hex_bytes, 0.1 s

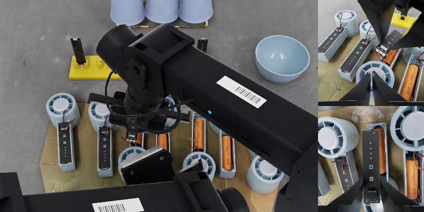R -49 613 359, -20 97 12, 97 22 -12, 19. L -41 609 282, -44 47 77, 87 1 49, 0. Camera 700, 0 83 55, 100 0 0

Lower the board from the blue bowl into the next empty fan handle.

80981283080D81F7FCEA97C07FD82C800800800FFF
